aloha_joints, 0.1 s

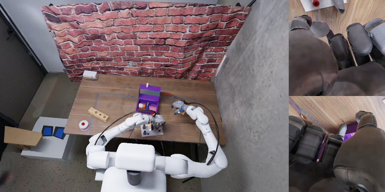R joints -51 -67 -6 -111 -19 14 42, 522 -265 177, 0 0 -100, -98 -22 -1, 26, tips -60 -146 233, -56 -179 233, -28 -144 134, -8 -148 132, 10 -153 129. L joints 29 25 54 -115 52 -4 -46, 398 -151 108, 0 0 -100, 74 -67 0, 34, tips -68 144 219, -69 190 220, -32 146 135, -10 144 129, 6 152 117. Camera -191 -40 1440, 56 3 -83, 8 -100 2
[0.513, 0.443, 0.946, -2.009, 0.916, -0.073, -0.807, 0.36, -0.068, 0.144, 0.219, -0.069, 0.190, 0.220, -0.032, 0.146, 0.135, -0.010, 0.144, 0.129, 0.006, 0.152, 0.117, -0.896, -1.177, -0.106, -1.931, -0.338, 0.251, 0.731, 0.28, -0.060, -0.146, 0.233, -0.056, -0.179, 0.233, -0.028, -0.144, 0.134, -0.008, -0.148, 0.132, 0.010, -0.153, 0.129]

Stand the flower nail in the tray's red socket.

[0.504, 0.441, 0.966, -1.971, 0.918, -0.087, -0.779, 0.00, -0.068, 0.144, 0.219, -0.069, 0.189, 0.220, -0.032, 0.146, 0.134, -0.010, 0.144, 0.129, 0.006, 0.152, 0.117, -0.896, -1.177, -0.106, -1.931, -0.338, 0.251, 0.731, 0.31, -0.060, -0.147, 0.233, -0.056, -0.178, 0.233, -0.028, -0.144, 0.134, -0.008, -0.148, 0.132, 0.010, -0.153, 0.129]
